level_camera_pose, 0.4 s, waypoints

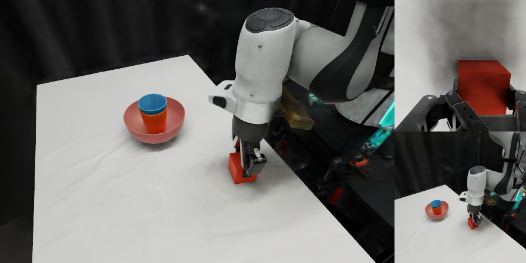R 111 484 399, 1 100 -1, 23 -1 -97, 55. Camera 522, 0 68 73, 100 0 0
R528621350501600499523499403055

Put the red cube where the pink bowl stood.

R529621351501600500524500403014
